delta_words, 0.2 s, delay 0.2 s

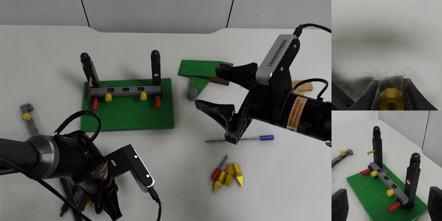R 83 465 289, -83 28 48, 50 -1 86, 69. L -134 678 163, -2 100 2, 53 3 -85, 19. Camera 700, 0 89 47, 100 0 0

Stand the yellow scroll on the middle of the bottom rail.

R right 0 tipaway 0 open 1 L right 75 up 22 away 22 tipnear 1 ccw 14 close 14
